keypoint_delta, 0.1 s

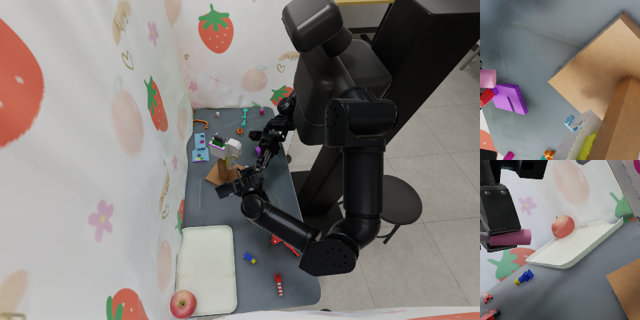R 87 794 508, -40 26 -88, 55 83 -1, 9. L 54 807 490, 15 72 68, -39 -59 71, 15. Camera 956, 0 83 56, 100 0 0

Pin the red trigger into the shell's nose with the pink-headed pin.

R505496512491490500506513500 L500500500506509490494492510
